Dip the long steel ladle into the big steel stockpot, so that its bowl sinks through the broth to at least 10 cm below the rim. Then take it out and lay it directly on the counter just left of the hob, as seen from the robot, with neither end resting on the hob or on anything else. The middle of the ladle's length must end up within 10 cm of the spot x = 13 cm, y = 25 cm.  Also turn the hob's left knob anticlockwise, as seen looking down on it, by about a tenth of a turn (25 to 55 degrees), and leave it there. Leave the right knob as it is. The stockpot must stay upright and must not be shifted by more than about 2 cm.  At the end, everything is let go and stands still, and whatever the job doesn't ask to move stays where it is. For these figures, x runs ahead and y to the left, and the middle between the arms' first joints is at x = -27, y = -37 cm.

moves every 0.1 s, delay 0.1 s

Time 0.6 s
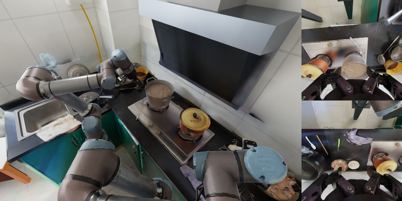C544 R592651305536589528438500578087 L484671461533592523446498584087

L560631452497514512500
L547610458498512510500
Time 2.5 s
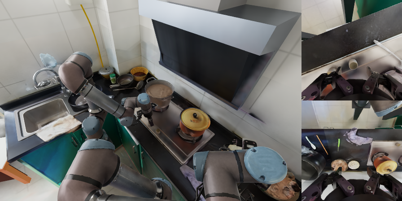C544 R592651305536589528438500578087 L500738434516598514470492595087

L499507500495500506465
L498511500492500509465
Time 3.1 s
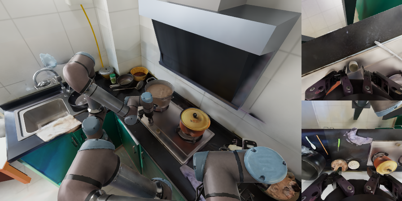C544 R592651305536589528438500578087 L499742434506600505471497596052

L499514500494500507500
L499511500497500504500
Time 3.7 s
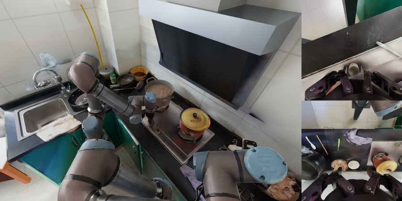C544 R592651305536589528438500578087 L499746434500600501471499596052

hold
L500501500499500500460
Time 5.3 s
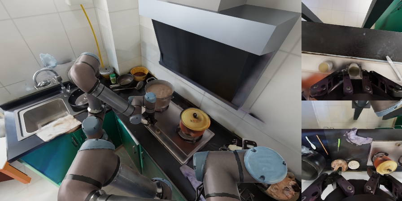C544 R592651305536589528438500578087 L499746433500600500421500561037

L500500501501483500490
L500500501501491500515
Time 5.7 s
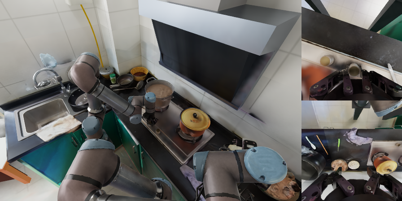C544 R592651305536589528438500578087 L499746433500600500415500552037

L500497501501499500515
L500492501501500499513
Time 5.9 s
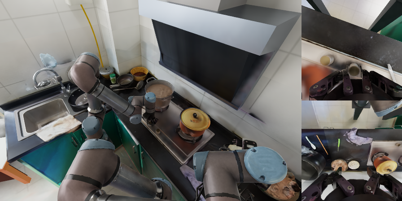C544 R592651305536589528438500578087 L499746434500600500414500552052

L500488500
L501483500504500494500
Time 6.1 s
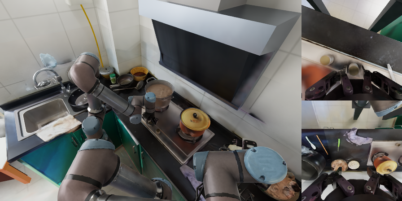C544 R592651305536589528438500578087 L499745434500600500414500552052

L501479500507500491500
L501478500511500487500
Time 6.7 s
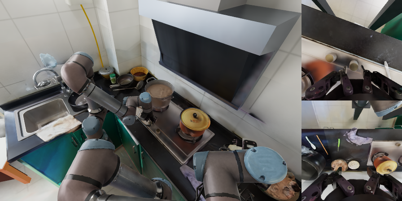C544 R592651305536589528438500578087 L499739434513598511415505552051

L500496500502500497500
L500497500
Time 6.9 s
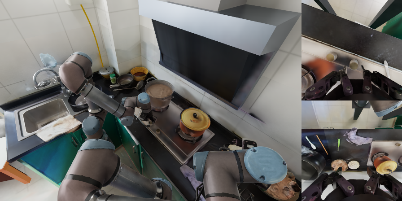C544 R592651305536589528438500578087 L499738434515598513415507552051

hold
hold
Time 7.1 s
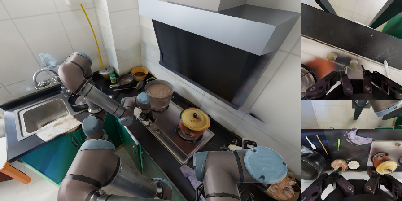C544 R592651305536589528438500578087 L499738434516598513415507552051

hold
hold
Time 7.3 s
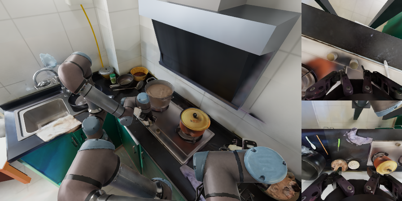C544 R592651305536589528438500578087 L499737434516598513415507552051

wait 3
L494502510503497500500
L476505535510491498500
L452508566518483497500
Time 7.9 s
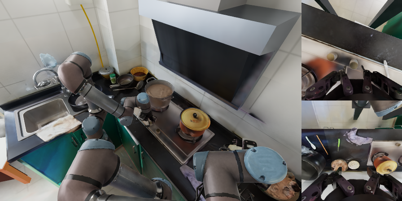C544 R592651305536589528438500578087 L497738437516597516414505550051

L429507591526476495500
L416504599529474494500
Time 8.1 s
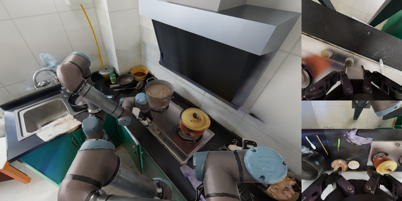C544 R592651305536589528438500578087 L492739444516596524411503545051

L431501578523479495500
L443499561519483496500
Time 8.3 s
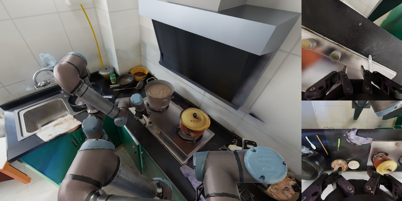C544 R592651305536589528438500578087 L482739456514592537406500535051

L463498538512489497500
L478498522507494498500
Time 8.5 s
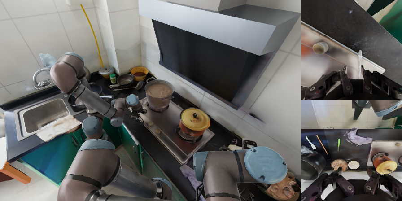C544 R592651305536589528438500578087 L476739462513589544404500529051

L488499512504497499500
L494499506
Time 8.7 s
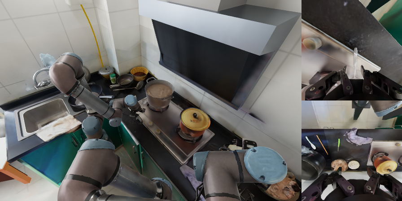C544 R592651305536589528438500578087 L474739464513588547404499527051

L497500503
L498500502
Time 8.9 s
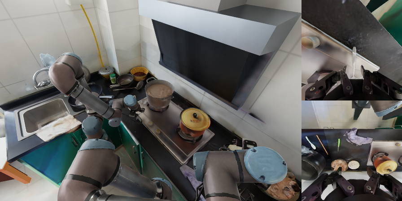C544 R592651305536589528438500578087 L473739465512587547404499527051

hold
hold
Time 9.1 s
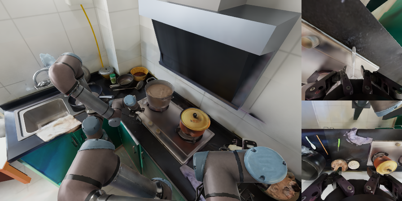C544 R592651305536589528438500578087 L473739465513587548404499527051

hold
hold
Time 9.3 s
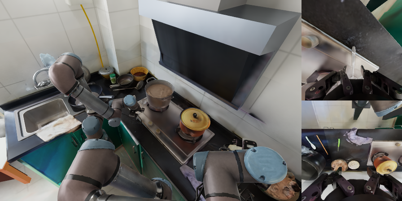C544 R592651305536589528438500578087 L473739465513587548404499526051

hold
L501505499499500500478
L501510500499500500478
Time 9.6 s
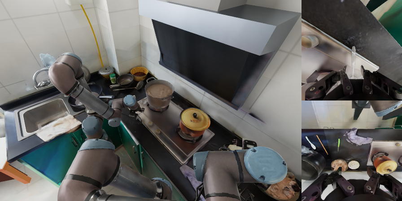C544 R592651305536589528438500578087 L473739465513587548404499527051

L500515500499500500478
L500519500498499500490
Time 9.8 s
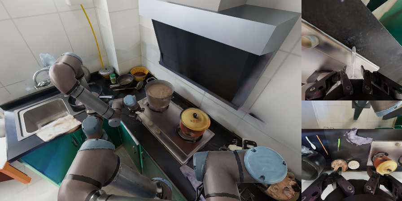C544 R592651305536589528438500578087 L473740465513587547404500527038

L500516500499499500491
L500514500
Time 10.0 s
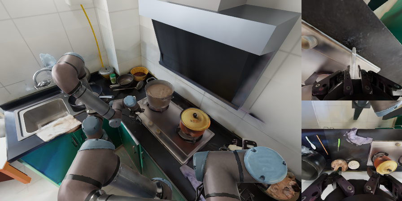C544 R592651305536589528438500578087 L473742465513587547404500526029

L500512500
L500510500
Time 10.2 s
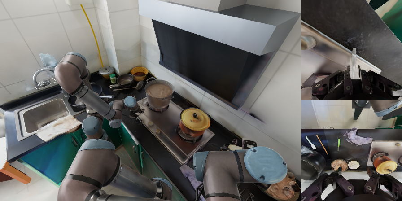C544 R592651305536589528438500578087 L473744465513588547403500526029

L499509500
L499507500
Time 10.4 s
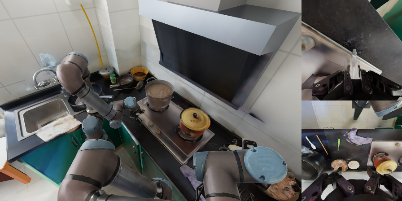C544 R592651305536589528438500578087 L473745465513588547403500526029

L499506500
L500504499
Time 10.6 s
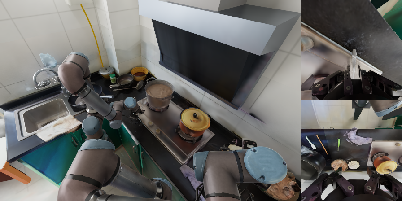C544 R592651305536589528438500578087 L473746466513588547403500526029

L500503499
L500502499500500501470
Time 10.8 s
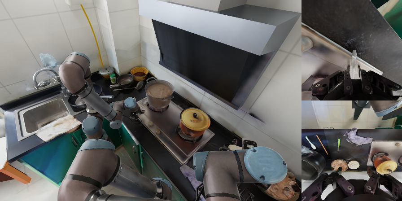C544 R592651305536589528438500578087 L473746466513588547403500526029

L500501499500500501470
L500501499500500501470
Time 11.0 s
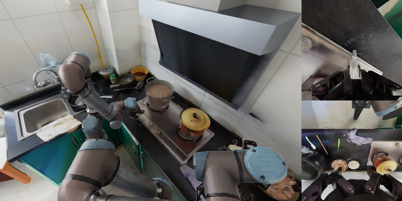C544 R592651305536589528438500578087 L473746465512588547403500526029

hold
L500500500500500500483
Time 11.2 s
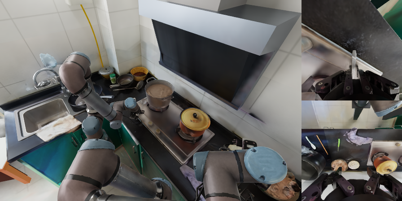C544 R592651305536589528438500578087 L473746465512588547403499526010

L500500500500500500489
L500498500500500500489
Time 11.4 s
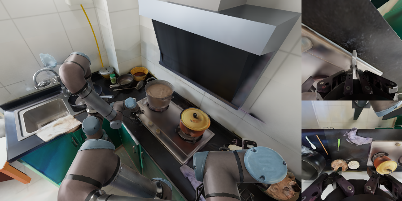C544 R592651305536589528438500578087 L473746465512588547403499526010

L500496500500500500489
L500493500500495500490
L500489500500491499490
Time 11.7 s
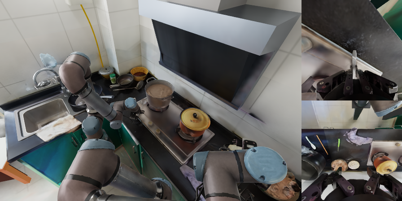C544 R592651305536589528438500578087 L473746465511588547403499525010

L500485501500487499490
L500482501500485499490
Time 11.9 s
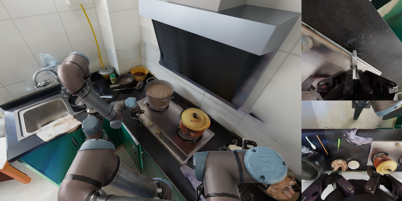C544 R592651305536589528438500578087 L473745465509588547402499521010

L500479501500484499490
L500477501500483500490
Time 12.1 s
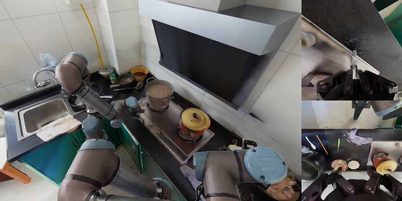C544 R592651305536589528438500578087 L472743465507588548401499515010

L500482500500487500490
L500487500500491500490
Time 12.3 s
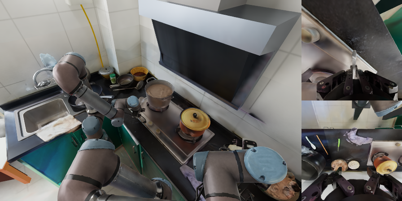C544 R592651305536589528438500578087 L472740465503588548400499508010

L500492500500495499490
L500495500
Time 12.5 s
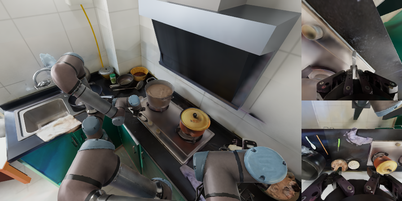C544 R592651305536589528438500578087 L472739465501588548400499505010

L500497501
L500498501
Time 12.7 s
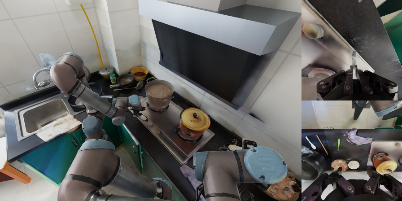C544 R592651305536589528438500578087 L472738465501588548400500504010

hold
hold
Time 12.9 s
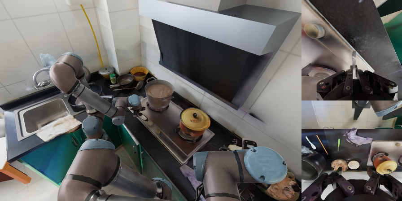C544 R592651305536589528438500578087 L473738465502588548400500503010

hold
hold
hold
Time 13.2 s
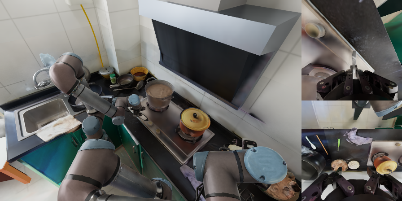C544 R592651305536589528438500578087 L473738465502588548400500504010

hold
hold
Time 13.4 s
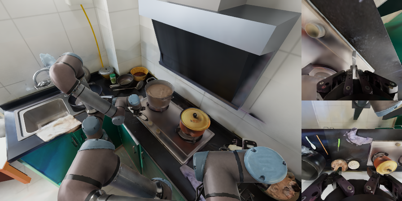C544 R592651305536589528438500578087 L473738466502588548400500504010

hold
L501498500
L504488504502498501490
L508474508504497501490
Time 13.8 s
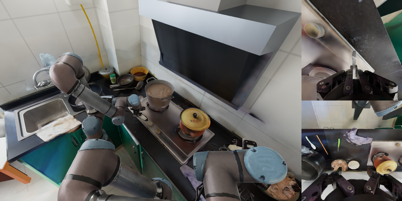C544 R592651305536589528438500578087 L472738466502588548400500504010

L512456513507495501490
L514438518509493501490
